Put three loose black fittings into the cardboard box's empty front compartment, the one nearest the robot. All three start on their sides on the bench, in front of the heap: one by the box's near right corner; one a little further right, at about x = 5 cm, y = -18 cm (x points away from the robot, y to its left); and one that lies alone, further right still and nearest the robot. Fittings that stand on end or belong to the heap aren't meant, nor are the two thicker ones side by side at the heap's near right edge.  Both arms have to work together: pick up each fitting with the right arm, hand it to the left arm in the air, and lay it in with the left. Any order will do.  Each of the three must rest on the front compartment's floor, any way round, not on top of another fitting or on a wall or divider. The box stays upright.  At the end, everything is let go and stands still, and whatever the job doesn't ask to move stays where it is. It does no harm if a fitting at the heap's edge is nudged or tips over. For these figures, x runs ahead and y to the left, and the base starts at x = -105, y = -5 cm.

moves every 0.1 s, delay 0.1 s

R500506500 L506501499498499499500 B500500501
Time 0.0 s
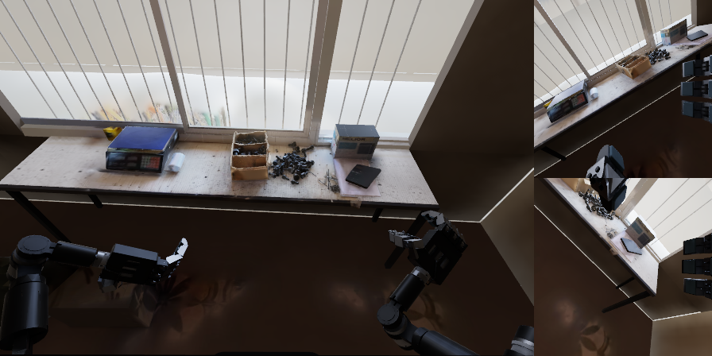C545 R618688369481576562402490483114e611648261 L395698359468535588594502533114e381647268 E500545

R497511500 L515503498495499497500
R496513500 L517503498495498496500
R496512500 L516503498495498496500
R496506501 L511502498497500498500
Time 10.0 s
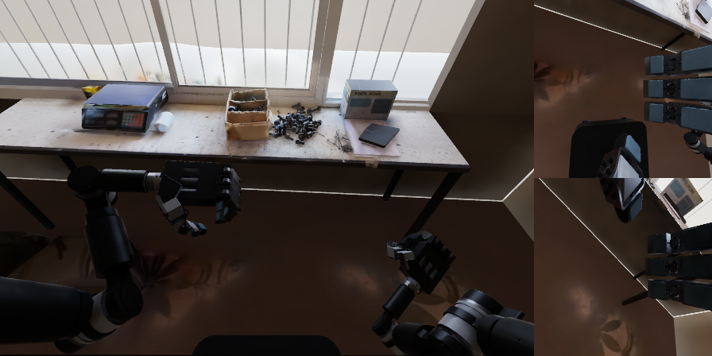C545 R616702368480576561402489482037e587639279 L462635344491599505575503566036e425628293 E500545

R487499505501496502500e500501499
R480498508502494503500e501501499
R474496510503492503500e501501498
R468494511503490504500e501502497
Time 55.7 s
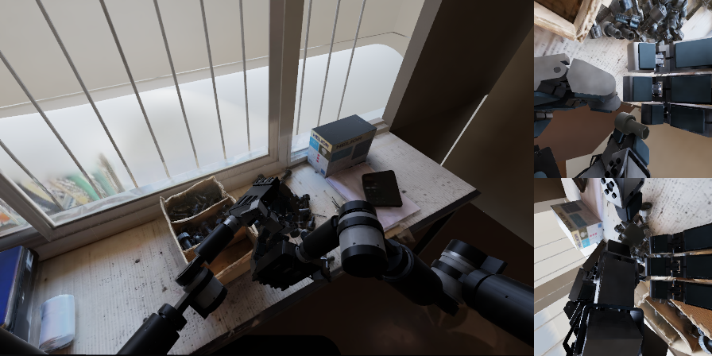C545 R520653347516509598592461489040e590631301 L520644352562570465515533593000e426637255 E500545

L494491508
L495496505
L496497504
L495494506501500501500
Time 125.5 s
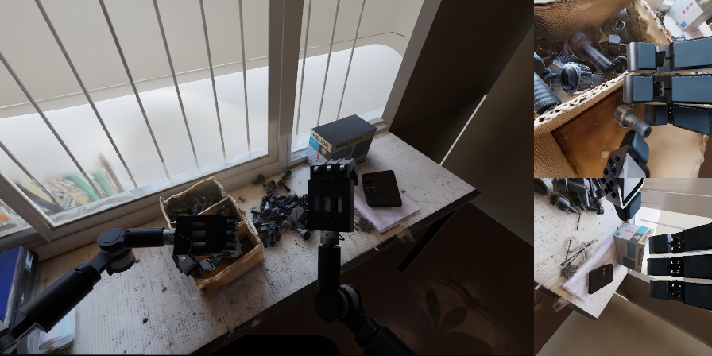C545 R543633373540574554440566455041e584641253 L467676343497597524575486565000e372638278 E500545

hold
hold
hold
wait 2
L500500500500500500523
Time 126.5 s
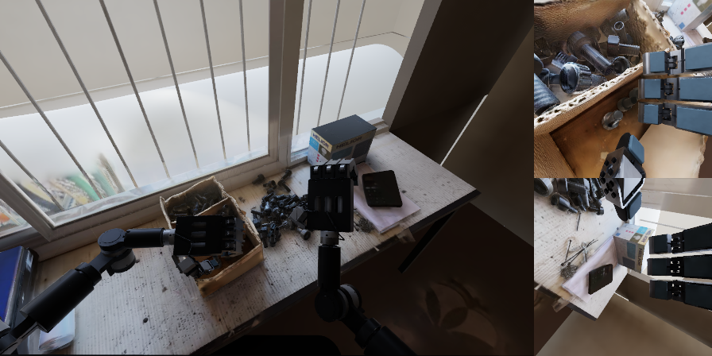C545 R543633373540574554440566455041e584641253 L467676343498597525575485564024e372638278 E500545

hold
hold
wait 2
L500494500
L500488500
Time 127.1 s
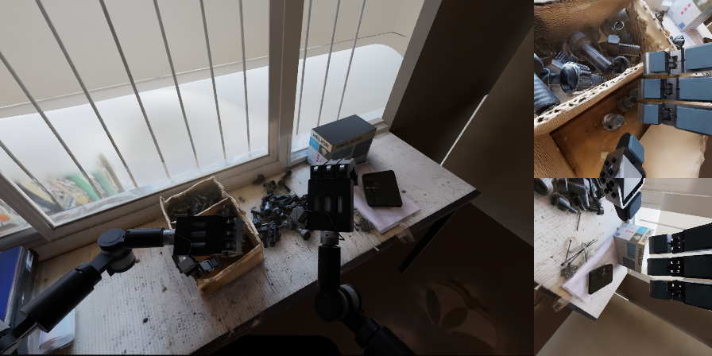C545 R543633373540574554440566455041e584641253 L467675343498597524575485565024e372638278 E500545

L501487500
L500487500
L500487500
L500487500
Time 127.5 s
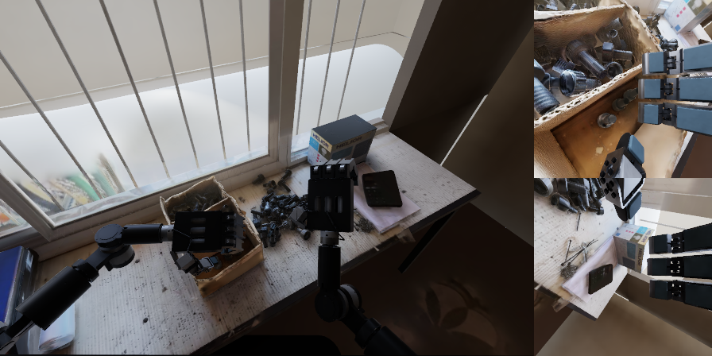C545 R543633373540574554440566455041e584641253 L468670342499597524575485564024e370637279 E500545

L499486501
L499487501
L500493501
L500492501
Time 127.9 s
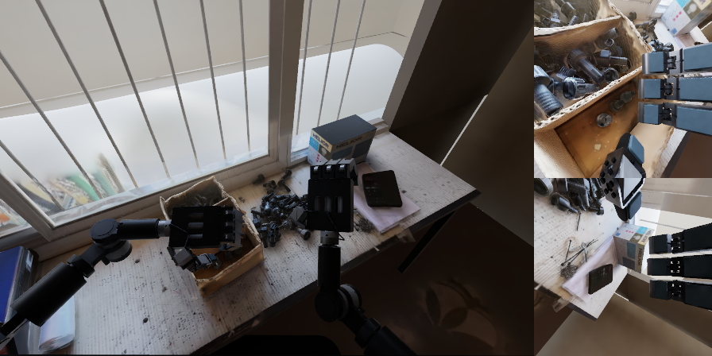C545 R543633373540574554440566455041e584641253 L468665342499597524575485564024e368636280 E500545

L500488500
L500487500
L500487500
L500486501500500500509
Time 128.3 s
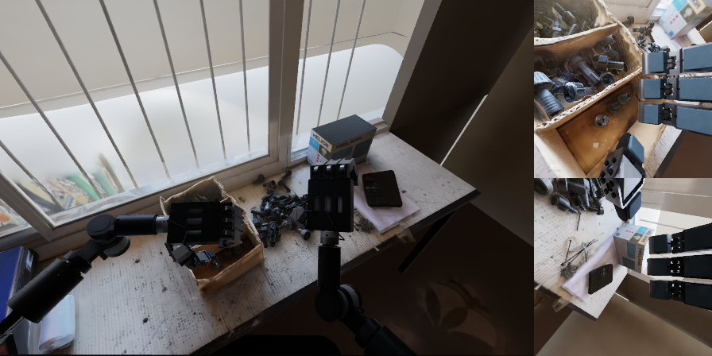C545 R543633373540574554440566455041e584641253 L468660342499597523575486564024e367635281 E500545

L500486501500500500509
L500487501
L500487500
L500492500
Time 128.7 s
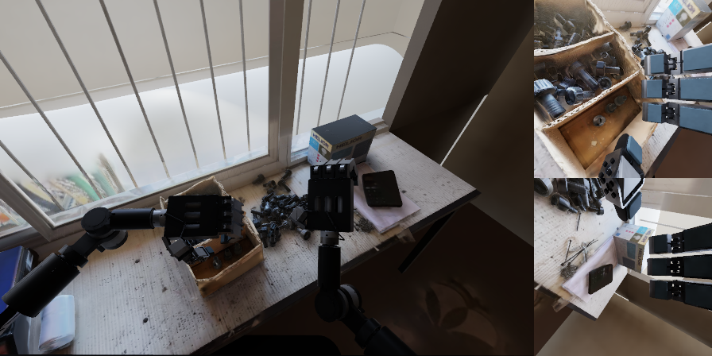C545 R543633373540574554440566455041e584641253 L468654342499597523575486564032e365634283 E500545

L500498501
hold
hold
hold
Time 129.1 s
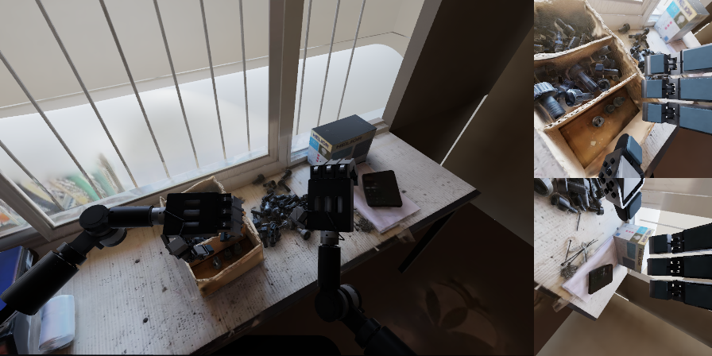C545 R543633373540574554440566455041e584641253 L468652342499597524575485564032e365633284 E500545

hold
hold
hold
hold
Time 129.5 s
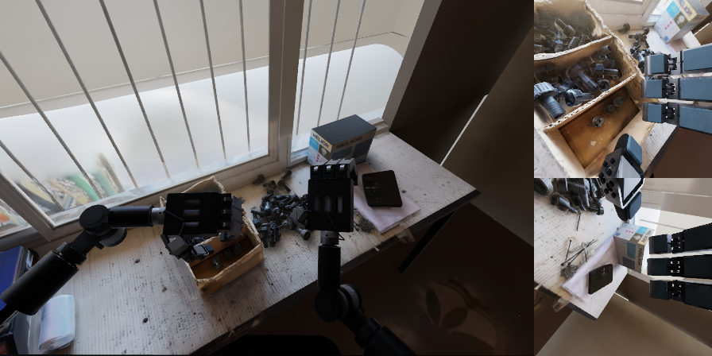C545 R543633373540574554440566455041e584641253 L468652342499597524575485564032e365633284 E500545

hold
hold
hold
hold
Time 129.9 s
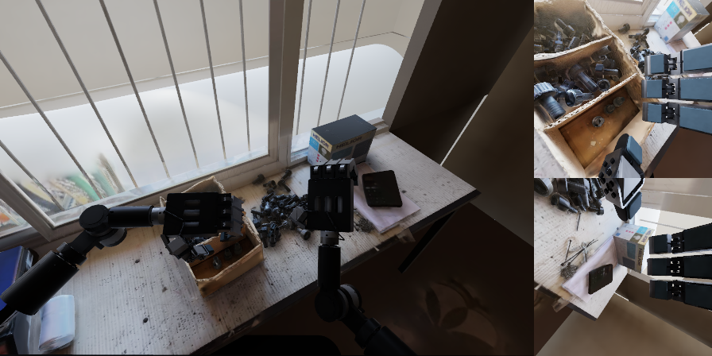C545 R543633373540574554440566455041e584641253 L468652342499597524575485564032e365633284 E500545

hold
hold
hold
hold
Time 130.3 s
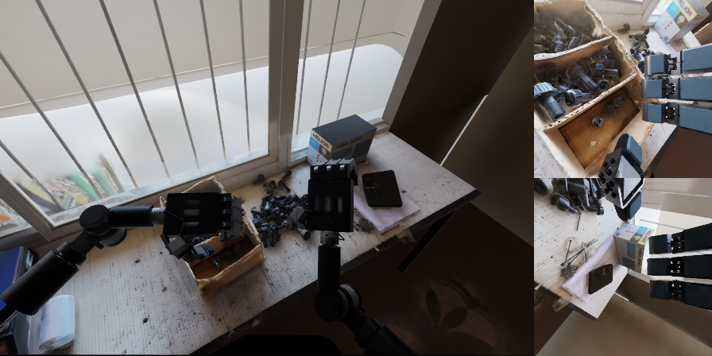C545 R543633373540574554440566455041e584641253 L468652342499597524575485564032e365633284 E500545

done
